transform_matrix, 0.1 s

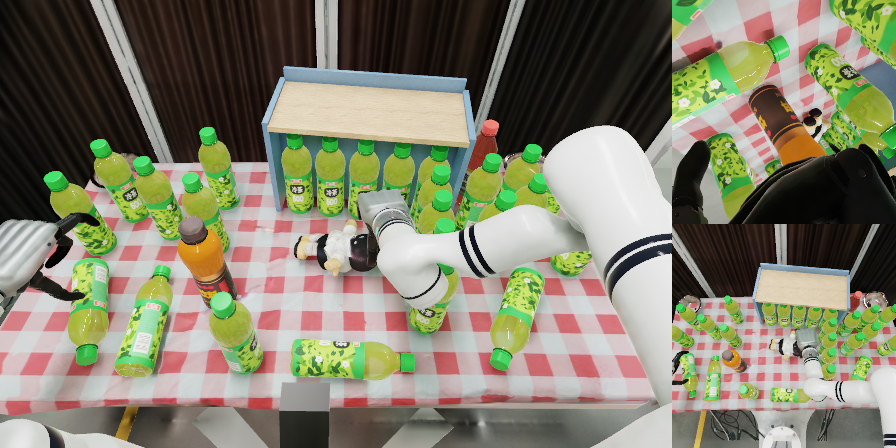R 468 -51 85, -7 47 -88, 98 18 1, 104, tips -43 68 133, -51 158 133, -44 85 76, -55 85 59, -71 83 44. L 329 400 180, 36 -62 -70, 87 -5 49, 102, tips 37 69 134, 47 159 135, 51 84 90, 60 82 69, 72 87 49. Camera -20 -15 704, 64 3 -76, 5 -100 0
right matrix: -0.162 0.984 -0.073 0.468 0.867 0.178 0.466 -0.051 0.471 0.012 -0.882 0.085; gripper: 0.104; thumb: -0.043 0.068 0.133; index: -0.051 0.158 0.133; middle: -0.044 0.085 0.076; ring: -0.055 0.085 0.059; little: -0.071 0.083 0.044
left matrix: 0.342 0.869 0.357 0.329 0.782 -0.053 -0.621 0.400 -0.520 0.492 -0.698 0.180; gripper: 0.102; thumb: 0.037 0.069 0.134; index: 0.047 0.159 0.135; middle: 0.051 0.084 0.090; ring: 0.060 0.082 0.069; little: 0.072 0.087 0.049

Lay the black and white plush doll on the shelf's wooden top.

right matrix: -0.158 0.984 -0.078 0.466 0.869 0.177 0.463 -0.049 0.470 0.005 -0.883 0.058
